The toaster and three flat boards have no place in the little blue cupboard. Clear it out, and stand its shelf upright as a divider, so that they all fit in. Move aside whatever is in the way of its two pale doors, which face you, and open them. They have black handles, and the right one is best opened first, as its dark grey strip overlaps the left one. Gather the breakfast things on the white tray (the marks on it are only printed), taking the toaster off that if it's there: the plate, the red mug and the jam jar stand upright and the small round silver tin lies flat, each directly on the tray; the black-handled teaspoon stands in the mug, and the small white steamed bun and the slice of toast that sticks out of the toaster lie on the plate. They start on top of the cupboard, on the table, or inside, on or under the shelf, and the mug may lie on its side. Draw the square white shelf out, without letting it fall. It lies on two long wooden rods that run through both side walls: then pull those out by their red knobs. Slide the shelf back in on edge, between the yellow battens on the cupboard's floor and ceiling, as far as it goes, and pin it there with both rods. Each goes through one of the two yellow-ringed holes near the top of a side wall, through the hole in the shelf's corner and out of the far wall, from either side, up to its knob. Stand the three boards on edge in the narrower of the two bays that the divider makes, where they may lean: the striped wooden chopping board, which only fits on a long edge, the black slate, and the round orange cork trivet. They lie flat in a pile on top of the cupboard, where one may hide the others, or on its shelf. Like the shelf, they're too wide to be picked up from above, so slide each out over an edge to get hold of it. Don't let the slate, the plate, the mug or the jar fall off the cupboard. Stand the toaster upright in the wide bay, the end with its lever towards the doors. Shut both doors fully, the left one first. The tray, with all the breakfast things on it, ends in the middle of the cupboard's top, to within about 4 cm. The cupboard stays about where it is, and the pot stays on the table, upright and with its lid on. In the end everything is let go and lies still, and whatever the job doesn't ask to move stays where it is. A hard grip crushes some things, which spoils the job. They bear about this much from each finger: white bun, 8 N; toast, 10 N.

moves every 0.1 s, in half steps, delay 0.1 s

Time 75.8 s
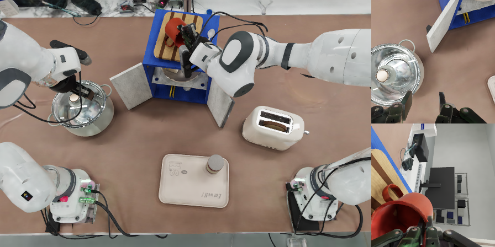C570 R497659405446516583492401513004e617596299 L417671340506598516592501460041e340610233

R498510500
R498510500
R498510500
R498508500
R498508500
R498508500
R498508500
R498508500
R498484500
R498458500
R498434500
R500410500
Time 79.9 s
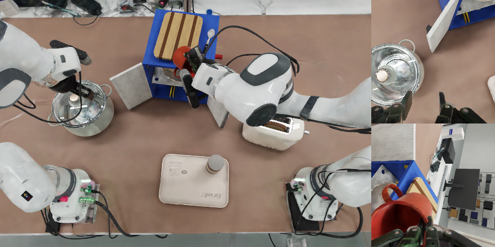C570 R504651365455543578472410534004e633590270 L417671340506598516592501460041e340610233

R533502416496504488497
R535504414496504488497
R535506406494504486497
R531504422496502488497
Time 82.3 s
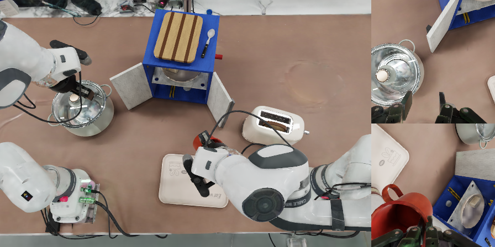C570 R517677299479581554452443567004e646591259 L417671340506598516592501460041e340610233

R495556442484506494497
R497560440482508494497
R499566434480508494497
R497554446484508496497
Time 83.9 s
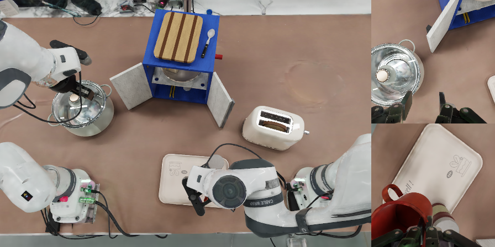C570 R526716275500599516452486587004e629590269 L417671340506598516592501460041e340610233

R516566482480500492497
R512558482484500494497
R510552484486500496497
R510546486488500496497
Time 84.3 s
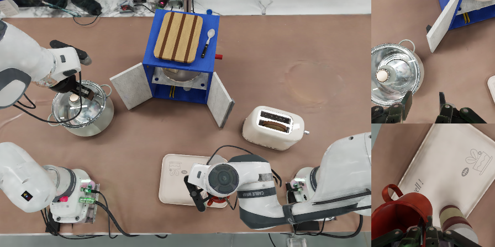C570 R529725273504600507452496588004e624591272 L417671340506598516592501460041e340610233

R508538488488500498497
R506532490490500498497
R506526492492500498497
R506526492494500498497
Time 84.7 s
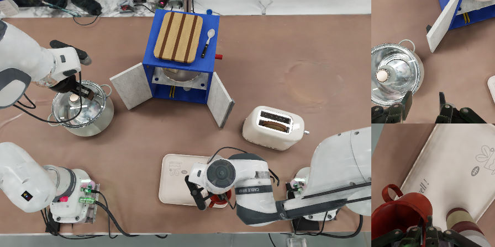C570 R530730272506600502453501588004e621592274 L417671340506598516592501460041e340610233

R504524492494500498497
R504526492494500500497
R502522494494500500497
R502516496
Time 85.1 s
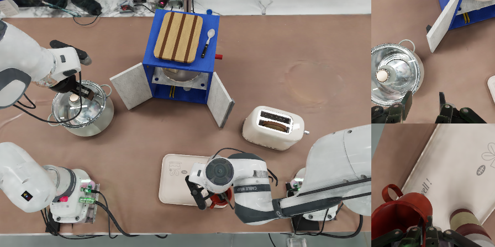C570 R531732271508600499453504588004e619592275 L417671340506598516592501460041e340610233

R500512498
R500508500
R498506500
R498506498
R500506500
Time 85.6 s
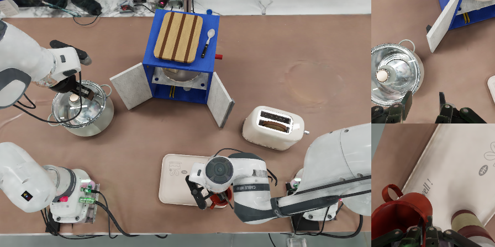C570 R531733271508600499453505588004e618592275 L417671340506598516592501460041e340610233

R500506500
hold
hold
hold
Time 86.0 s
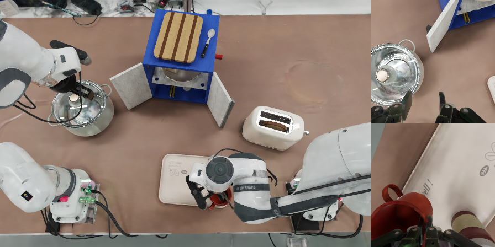C570 R531734270507600498453505588004e617593276 L417671340506598516592501460041e340610233

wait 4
R500516498
R500532496
R500534496
R502540496
R500540500
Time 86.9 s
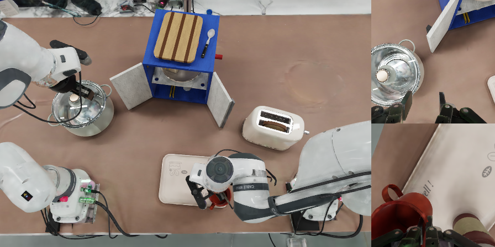C570 R531737270507600496453507588004e615593277 L417671340506598516592501460041e340610233

R500534502
R500530504
R500526506
R500522508506502500497
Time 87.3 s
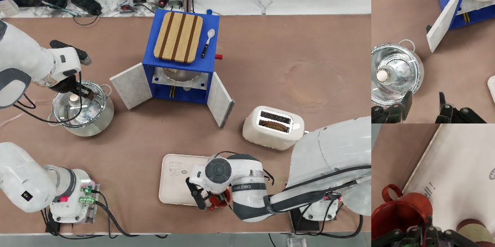C570 R531742269507600495452507587004e611595279 L417671340506598516592501460041e340610233

R500522508506502500497
R500522510506502500497
R502520510506502500497
R502518508506502500497
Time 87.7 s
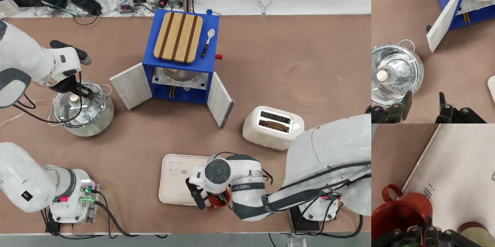C570 R531744269507600495452507587004e609596280 L417671340506598516592501460041e340610233

R502514506506502498497
R502512504506502498497
R502510504506502498518
R502508502506502498518
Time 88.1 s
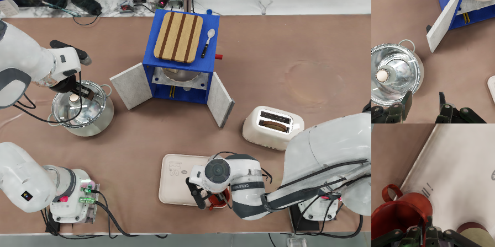C570 R531745269507600496452507587004e609596281 L417671340506598516592501460041e340610233

R502508502506502500518
R502508502506502500508
R500508502
R500506500
